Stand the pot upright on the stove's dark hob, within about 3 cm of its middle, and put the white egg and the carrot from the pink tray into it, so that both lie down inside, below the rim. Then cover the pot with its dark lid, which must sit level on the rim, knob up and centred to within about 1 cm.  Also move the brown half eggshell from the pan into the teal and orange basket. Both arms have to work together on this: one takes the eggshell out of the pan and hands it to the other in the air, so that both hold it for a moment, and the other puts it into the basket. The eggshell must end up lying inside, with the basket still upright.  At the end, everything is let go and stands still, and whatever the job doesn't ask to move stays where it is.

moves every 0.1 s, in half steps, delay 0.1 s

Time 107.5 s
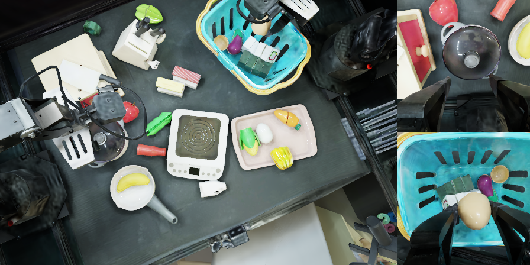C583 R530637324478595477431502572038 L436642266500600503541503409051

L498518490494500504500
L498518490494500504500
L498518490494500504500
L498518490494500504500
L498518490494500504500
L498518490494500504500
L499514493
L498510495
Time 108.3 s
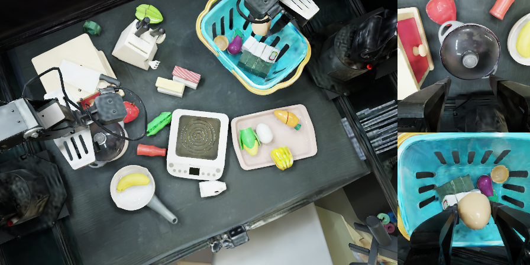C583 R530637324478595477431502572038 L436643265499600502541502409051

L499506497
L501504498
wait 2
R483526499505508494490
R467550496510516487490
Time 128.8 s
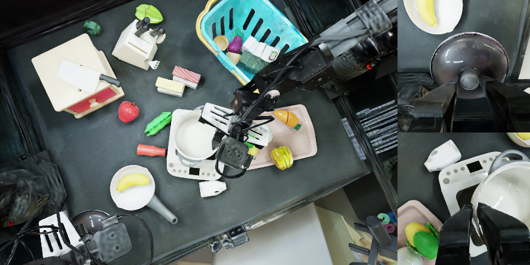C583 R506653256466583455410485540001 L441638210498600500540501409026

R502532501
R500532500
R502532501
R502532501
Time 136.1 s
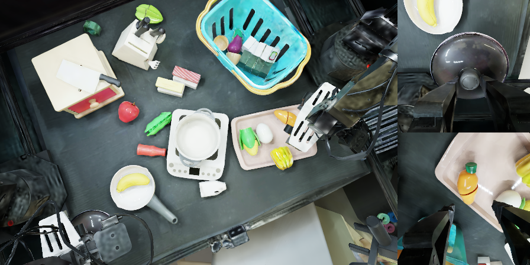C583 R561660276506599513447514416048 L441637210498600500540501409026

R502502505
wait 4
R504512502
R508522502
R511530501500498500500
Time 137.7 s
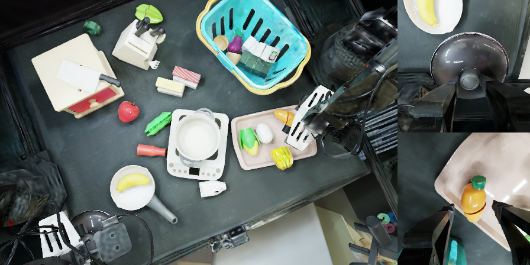C583 R564670278507599514449515415048 L441637210498600500540501409026

R502518501
R504516502
R502510501
R503504499
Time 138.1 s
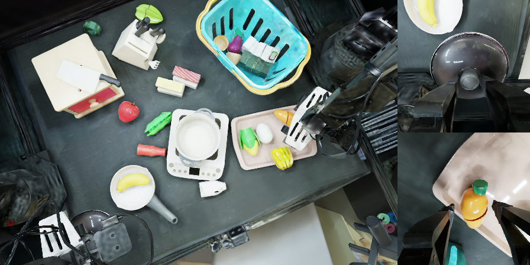C583 R564673278507599514449515415048 L441637210498600500540501409026

hold
hold
R500508500
R497512501
R494514499
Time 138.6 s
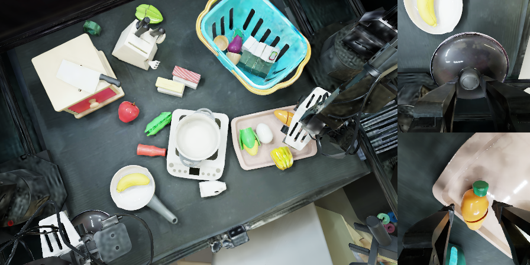C583 R564674278507599514449515415048 L441637210498600500540501409026

R496510500
R497506501
hold
hold
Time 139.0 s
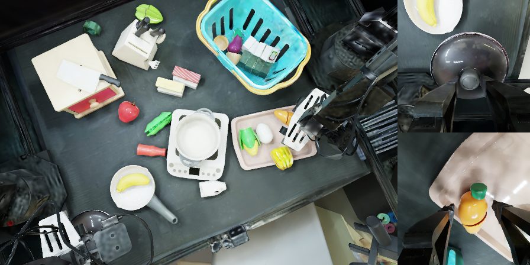C583 R564675278507599514449515415048 L441637210498600500540501409026

hold
R497500501500500500460
R497500501500500500460
R499500502500500500464
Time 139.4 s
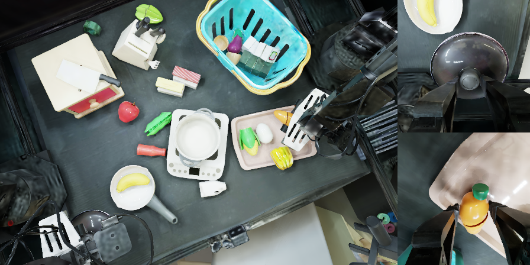C583 R564675278507599514449515415036 L441637210498600500540501409026

R499500502500500500465
R499500502500500500465
R497486501
R496472498
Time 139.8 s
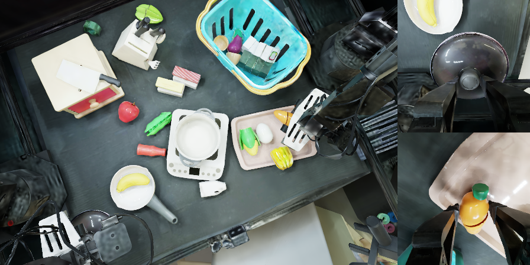C583 R564675278507599514449515415036 L441637210498600500540501409026

R490450493499502502490
R483434484496506505490
R459424479494518508490
R437420475491530511490
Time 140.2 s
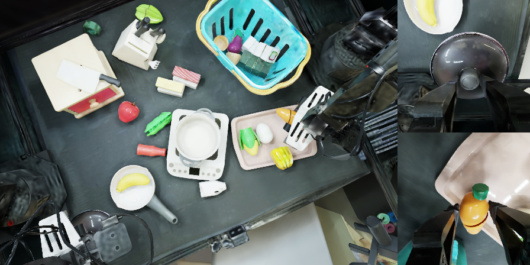C583 R563668278507599515448516416036 L441637210498600500540501409026

R424430474490532513490
R419440474490532513490
R431452477491526511490
R430460479493526510490
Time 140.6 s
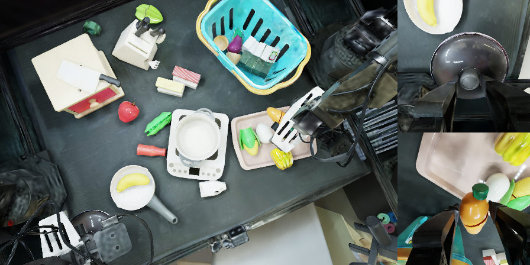C583 R552658274503599510433509427036 L441637210498600500540501409026

R425460477493526510490
R430464479493524510490
R426464479493526510490
R420464479491528509490
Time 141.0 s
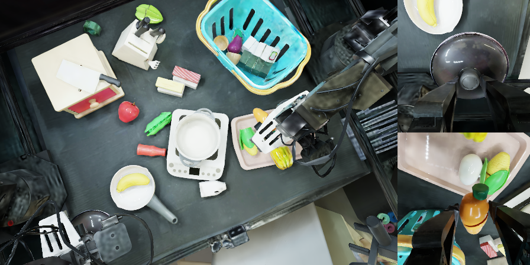C583 R540653270500600507422504437036 L441637210498600500540501409026

R428464480491524509490
R425466481493526510490
R420464477492528512490
R426466479492524512490
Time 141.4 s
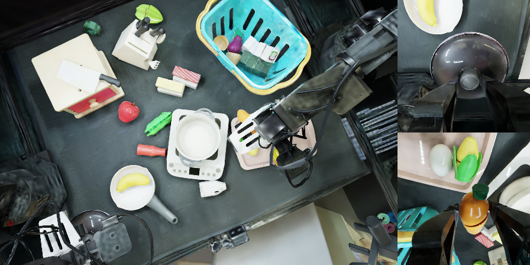C583 R528650267497600504414499450036 L441637210498600500540501409026

R423466480492524512490
R417466480491528511490
R422468482491526511490
R428470485492524512490
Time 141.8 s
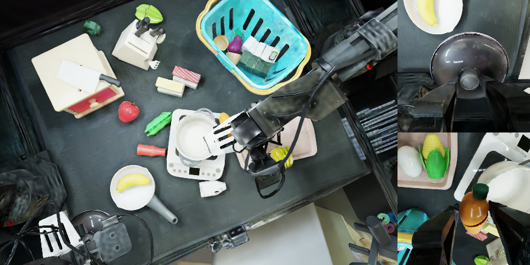C583 R515647264493600502407494463036 L441637210498600500540501409026

R433472483492522512490
R439472483493520510490
R447474487493516510490
R458476490494512508490
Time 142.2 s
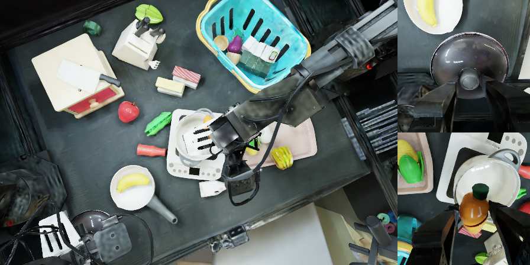C583 R505645262489599502404490475036 L441637210498600500540501409026

R467484491494510508490
R471488491495508506490
R472488494495508506490
R472488494494508508490
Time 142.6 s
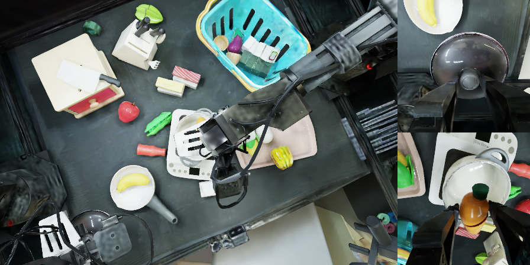C583 R501646261488599502403489479036 L441637210498600500540501409026

R474488495494508508490
R475488493494508508490
R475488493494506508490
R481484493495504506490
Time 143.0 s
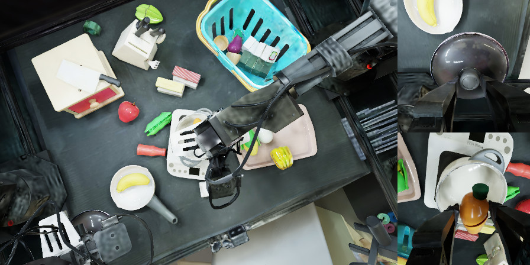C583 R499648260487599501402488482036 L441637210498600500540501409026

R484480497497504507490
R486476496497504507490
R486478496495504506490
R487478494495502506490
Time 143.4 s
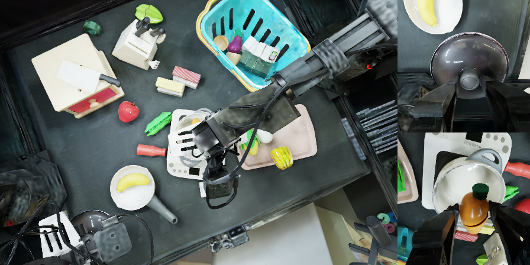C583 R498649260487599502402487483036 L441637210498600500540501409026

R489478495496502505490
R489478495496502505490
R489478495495502506490
R489476495495502506490
R489476495495502506490
R491476496496502505490
R491476496496502505490
R491478496496502505490
R489478495495502506490
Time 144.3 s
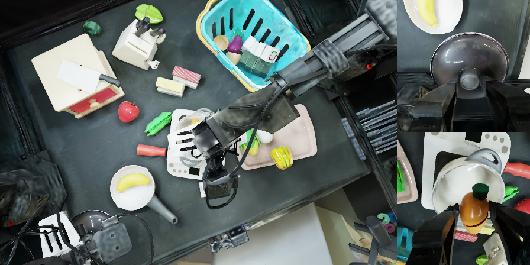C583 R498649260487599501402487483036 L441637210498600500540501409026

R489478495495502506490
R489496495495502506490
R489514495496502505490
R488526497
R489530499
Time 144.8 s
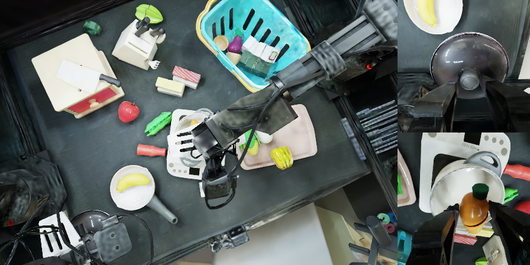C583 R497651260486599501402486483036 L441637210498600500540501409026

R489524499496504505490
R487522499496504505490
R489508499496504505490
R489506499
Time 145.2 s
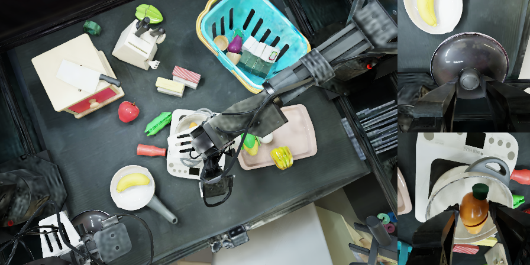C583 R496658260486599500402486483036 L441637210498600500540501409026

R489506499
R489506499
R489500499
R491500500
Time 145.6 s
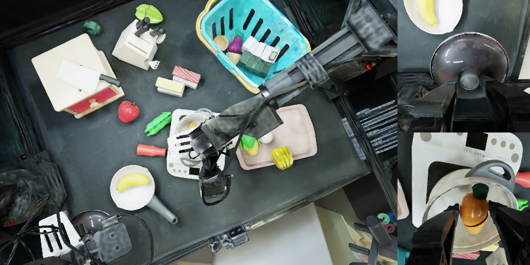C583 R496662260486599500402486483036 L441637210498600500540501409026

R489500499
R489502499
R490500498
R489496499
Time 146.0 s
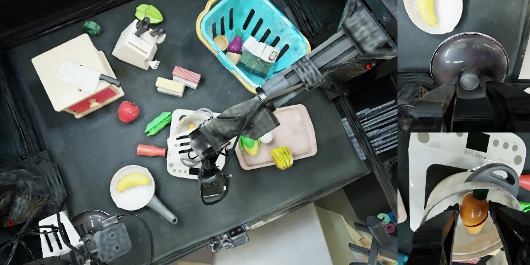C583 R495664259486599500402486483036 L441637210498600500540501409026

R491492500
R491488500
R491486500
R491486500
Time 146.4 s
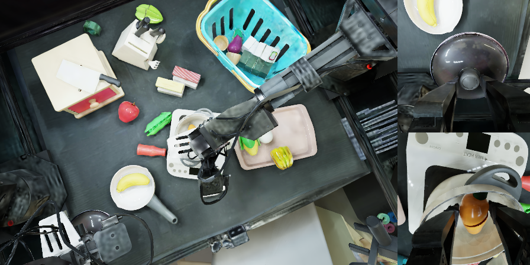C583 R495665260486599500402486483036 L441637210498600500540501409026

R491486500
R491486500
R492484498
R492484498
R492486498
R492486498
R495488498
R493486497
R495486498
R495486498
R495486498
R495486498
R495486498
R495486498
R495488498
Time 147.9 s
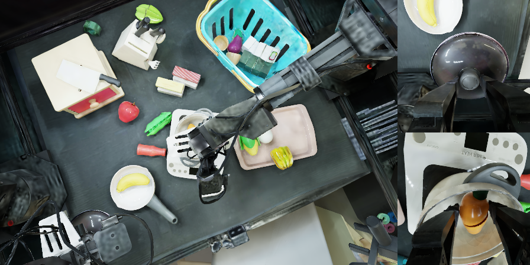C583 R495665260485599500402486485036 L441637210498600500540501409026

R496490498
R497494497
R499494497
R499494497
R499496497
R499496497
R499496497
R499496497
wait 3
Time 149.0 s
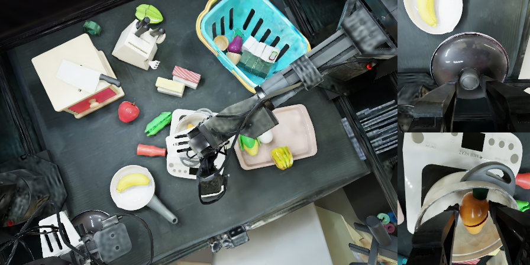C583 R494664260484599499402484485036 L441637210498600500540501409026

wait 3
R500500500501500498514
R500500500503498499508
R500500500502498501505
R502504501
hold
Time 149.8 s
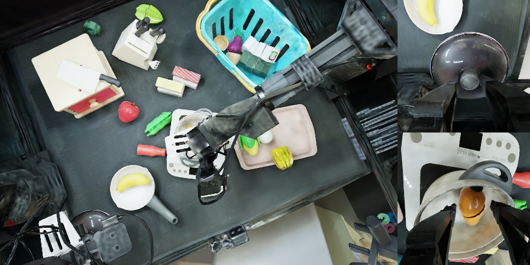C583 R494663260484599500403484485043 L441637210498600500540501409026

R504506502
R507492503
R510480502
R514460504
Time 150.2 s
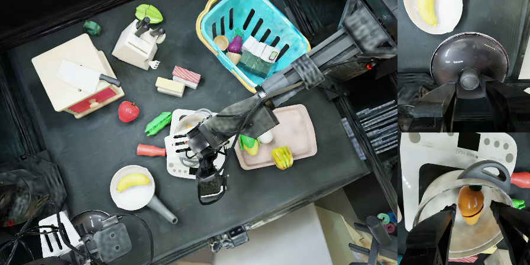C583 R493662260483599499403483485043 L441637210498600500540501409026

R513448501
R513442500499502497500
R516442499499506497500
R527452499499520497500
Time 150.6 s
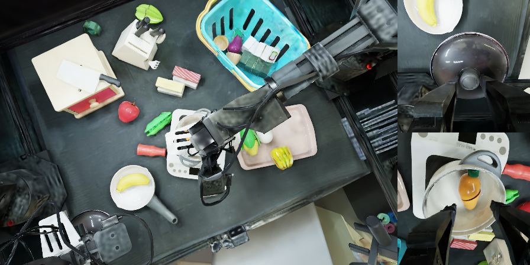C583 R495653261484599500402484486043 L441637210498600500540501409026

R536462499498532495500
R546476501498536495500
R553488504498538495500
R558500507499538493518
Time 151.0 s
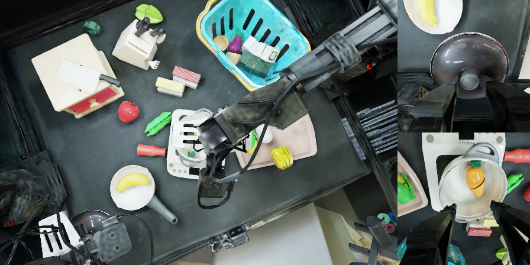C583 R500645261485599501401485508043 L441637210498600500540501409026

R560510508500538491518
R562516509500536491510
R562520509499536493500
R563524507499538493500
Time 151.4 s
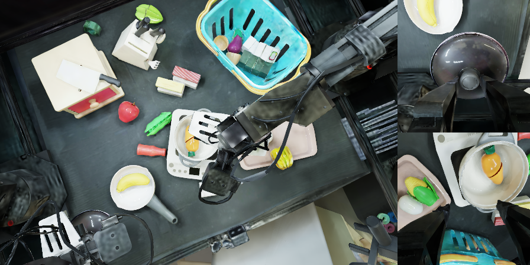C583 R508645263488599502406488533059 L441637210498600500540501409026

R560526508500538491500
R558528507500538491500
R558530509500538491500
R558532509500538491500
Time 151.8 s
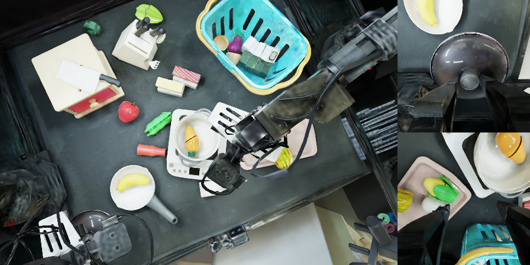C583 R517647265492600503418492557059 L441637210498600500540501409026

R558534507500538491500
R558536509500536491500
R558536509500536491500
R556538508502538492500
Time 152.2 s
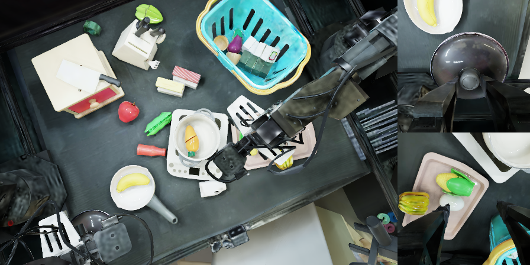C583 R525650266496600502436495576059 L441637210498600500540501409026

R556540508502538492500
R539532507501522494500
R534532507501520494500
R533532509501522494500
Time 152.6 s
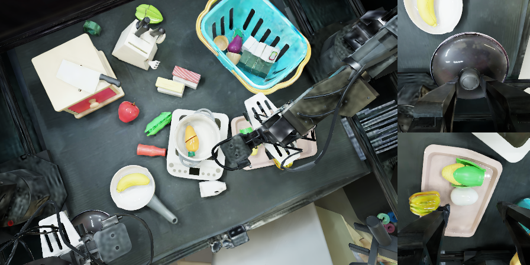C583 R532654268498600501453498588059 L441637210498600500540501409026

R535534510502522495500
R525528507502512495500
R522528506502510495500
R520528505502510495500
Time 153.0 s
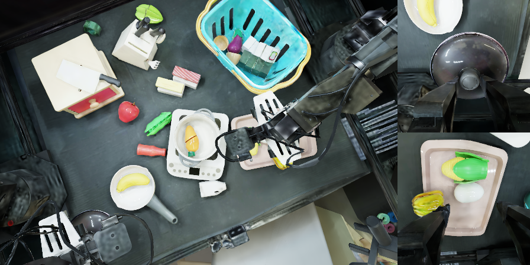C583 R536657269499600500465499594059 L441637210498600500540501409026

R519528507502512495500
R521528507503510493500
R521528507502510495500
R522528506504512495500
